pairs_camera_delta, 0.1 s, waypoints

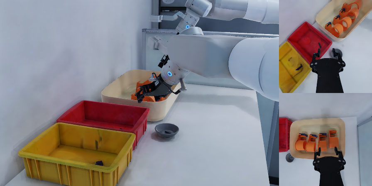R 97 -123 1204, -48 80 36, 29 -24 93, 61. L 29 13 881, -37 43 82, 90 -7 44, 51. Camera 453, 0 -94 -35

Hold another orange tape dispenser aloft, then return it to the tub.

R: position x=+6 y=+4 z=-28 rotation rx=+0.3 ry=-0.7 rz=+0.5 grip=+1 | L: position x=+26 y=-4 z=-13 rotation rx=+2.1 ry=+3.4 rz=+3.1 grip=+2
